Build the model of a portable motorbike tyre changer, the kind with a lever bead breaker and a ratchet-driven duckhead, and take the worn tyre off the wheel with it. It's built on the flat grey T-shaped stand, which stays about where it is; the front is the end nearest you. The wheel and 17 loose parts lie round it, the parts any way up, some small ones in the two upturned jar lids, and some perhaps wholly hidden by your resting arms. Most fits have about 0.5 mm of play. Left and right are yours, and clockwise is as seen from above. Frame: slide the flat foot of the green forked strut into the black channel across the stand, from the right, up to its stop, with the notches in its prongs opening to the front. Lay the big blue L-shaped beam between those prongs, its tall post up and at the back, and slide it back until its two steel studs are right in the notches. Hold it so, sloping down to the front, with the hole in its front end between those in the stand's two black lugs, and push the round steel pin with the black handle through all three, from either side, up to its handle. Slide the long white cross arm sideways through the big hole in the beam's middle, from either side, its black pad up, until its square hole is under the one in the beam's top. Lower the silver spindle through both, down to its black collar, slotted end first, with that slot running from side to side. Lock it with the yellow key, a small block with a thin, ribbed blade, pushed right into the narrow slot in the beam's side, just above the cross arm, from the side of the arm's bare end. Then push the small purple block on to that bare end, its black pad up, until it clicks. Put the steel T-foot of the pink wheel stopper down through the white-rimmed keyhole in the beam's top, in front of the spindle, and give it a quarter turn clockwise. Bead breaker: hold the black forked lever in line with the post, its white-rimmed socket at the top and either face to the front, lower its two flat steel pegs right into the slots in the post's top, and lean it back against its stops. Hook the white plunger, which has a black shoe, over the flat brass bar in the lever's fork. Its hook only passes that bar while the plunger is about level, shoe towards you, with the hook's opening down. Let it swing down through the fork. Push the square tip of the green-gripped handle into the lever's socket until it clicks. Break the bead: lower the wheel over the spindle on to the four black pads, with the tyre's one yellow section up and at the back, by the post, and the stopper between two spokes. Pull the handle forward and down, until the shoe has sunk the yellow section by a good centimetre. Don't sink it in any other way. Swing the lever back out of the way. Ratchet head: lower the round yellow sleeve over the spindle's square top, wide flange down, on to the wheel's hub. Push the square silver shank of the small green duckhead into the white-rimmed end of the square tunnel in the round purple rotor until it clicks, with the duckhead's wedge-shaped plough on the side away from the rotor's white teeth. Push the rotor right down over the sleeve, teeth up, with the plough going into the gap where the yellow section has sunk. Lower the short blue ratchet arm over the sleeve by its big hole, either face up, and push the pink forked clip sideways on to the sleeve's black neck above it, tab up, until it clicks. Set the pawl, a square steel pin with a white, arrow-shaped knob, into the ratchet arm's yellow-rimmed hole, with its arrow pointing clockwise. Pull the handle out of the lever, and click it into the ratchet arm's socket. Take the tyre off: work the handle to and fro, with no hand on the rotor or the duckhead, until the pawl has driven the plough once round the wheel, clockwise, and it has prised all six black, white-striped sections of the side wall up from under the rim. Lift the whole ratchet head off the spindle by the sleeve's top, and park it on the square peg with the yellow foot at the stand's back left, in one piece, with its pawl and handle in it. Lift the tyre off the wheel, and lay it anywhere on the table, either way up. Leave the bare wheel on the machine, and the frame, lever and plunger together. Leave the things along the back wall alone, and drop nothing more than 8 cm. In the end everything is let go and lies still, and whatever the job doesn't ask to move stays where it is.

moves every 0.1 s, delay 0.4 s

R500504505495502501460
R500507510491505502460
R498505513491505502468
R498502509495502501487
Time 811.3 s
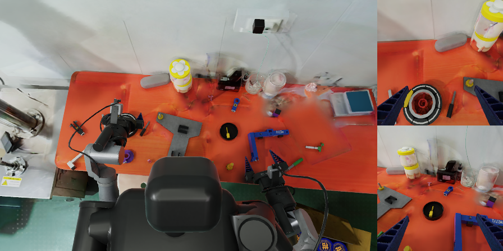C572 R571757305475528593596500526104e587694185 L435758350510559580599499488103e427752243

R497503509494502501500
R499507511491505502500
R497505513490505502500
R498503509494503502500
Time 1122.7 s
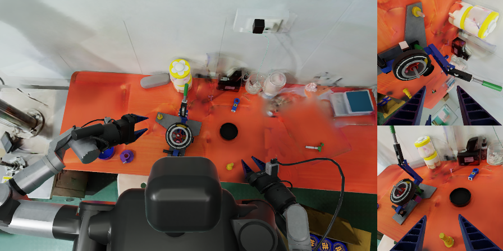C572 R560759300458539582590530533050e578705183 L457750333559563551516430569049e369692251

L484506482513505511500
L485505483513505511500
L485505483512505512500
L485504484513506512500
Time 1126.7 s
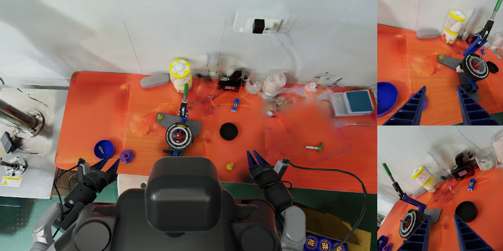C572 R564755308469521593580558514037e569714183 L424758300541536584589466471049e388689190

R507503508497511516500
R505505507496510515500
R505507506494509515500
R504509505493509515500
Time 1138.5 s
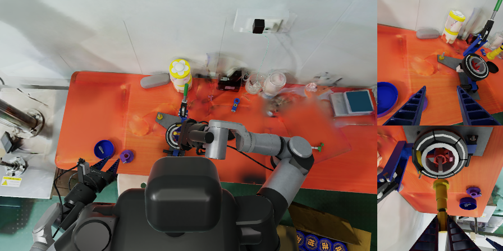C572 R486754324456584530475521405014e585709292 L424758300541536584589466471049e388689190

R500502500
R500504500
R500505500500499500490
R501506500
R501506501
R502506501
R502506501
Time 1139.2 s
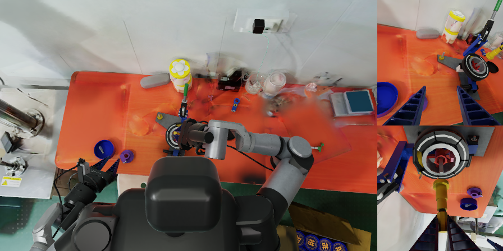C572 R486755325456584530475521405014e585709292 L424758300541536584589466471049e388689190

R501506500
R501506500
R501504500
R501502500
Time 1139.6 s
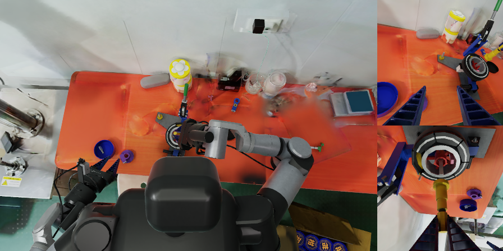C572 R486757325455584530476521405014e586710292 L424758300541536584589466471049e388689190

hold
hold
R501503500
R501505500500499501490
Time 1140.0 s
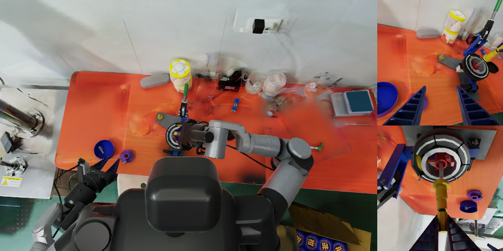C572 R487758325456584530476521405014e586711291 L424758300541536584589466471049e388689190

R501504500
R502503500
hold
hold
hold
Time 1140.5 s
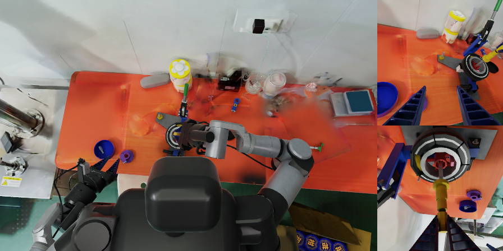C572 R486759325455584530477521405014e586711291 L424758300541536584589466471049e388689190

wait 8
R500501500
R500502500
R500502500
R500502501
R500502501
R500502500
R500502500
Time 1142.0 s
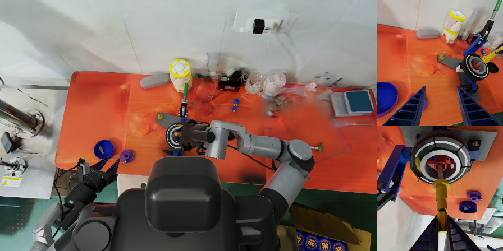C572 R487760325455584530477521405014e587712290 L424758300541536584589466471049e388689190

R500502500
R500503501
R500505501
R500505501
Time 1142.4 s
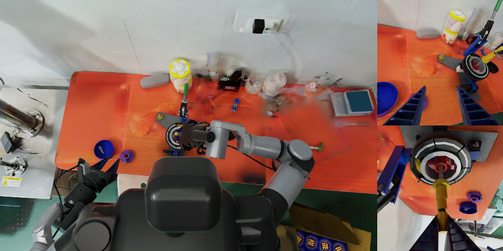C572 R487761326455584530477521405014e587712290 L424758300541536584589466471049e388689190

R499504500
R499504500
R499505501
R499505501
